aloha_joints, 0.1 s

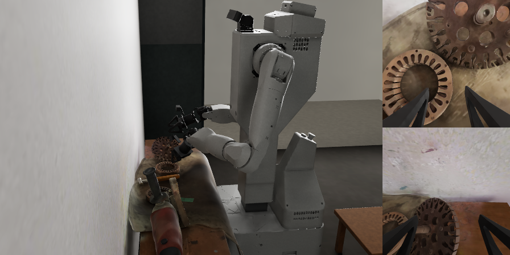R joints 30 -3 -2 125 -4 -27 1, 446 -241 174, 92 1 -38, 1 -100 -1, 89. L joints 24 32 -71 -106 57 42 -31, 427 -77 50, 44 -41 -80, -70 -71 -1, 54. Camera 547 1797 919, -10 -93 -34, -99 11 0
[0.419, 0.564, -1.238, -1.847, 0.988, 0.738, -0.541, 0.60, 0.531, -0.052, -0.043, 2.179, -0.067, -0.472, 0.020, 0.99]

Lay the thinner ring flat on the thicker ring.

[0.458, 0.558, -1.282, -1.805, 1.001, 0.699, -0.527, 0.60, 0.528, -0.052, -0.044, 2.182, -0.067, -0.477, 0.019, 0.99]
